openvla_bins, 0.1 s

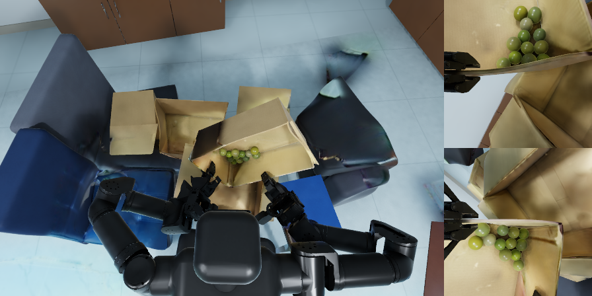R 187 121 1065, -31 -58 75, -67 -42 -61, 7. L -50 70 1061, 26 -80 55, -88 4 47, 13. Camera 1370, 0 -43 -90

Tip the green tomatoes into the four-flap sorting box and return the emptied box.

130 133 128 142 130 130 0 130 132 126 141 130 130 0
